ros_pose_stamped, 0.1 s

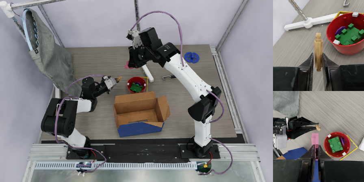R 368 54 294, 42 67 -61, 69 -67 -26, 5. L 379 143 130, 62 -77 -12, -74 -53 -41, 14. Camera -175 17 950, 51 1 -86, -1 -100 -2
right_pose: {position: {x: 0.3677, y: 0.0541, z: 0.2937}, orientation: {x: -0.847, y: -0.296, z: -0.345, w: 0.276}}
right_gripper: {position: 0.0049}
left_pose: {position: {x: 0.3786, y: 0.1431, z: 0.1298}, orientation: {x: 0.591, y: -0.459, z: 0.646, w: 0.154}}
left_gripper: {position: 0.0142}

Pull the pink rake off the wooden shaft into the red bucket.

right_pose: {position: {x: 0.3658, y: 0.0538, z: 0.2959}, orientation: {x: -0.845, y: -0.298, z: -0.345, w: 0.279}}
right_gripper: {position: 0.0000}
left_pose: {position: {x: 0.3794, y: 0.1431, z: 0.1326}, orientation: {x: 0.587, y: -0.457, z: 0.651, w: 0.152}}
left_gripper: {position: 0.0000}
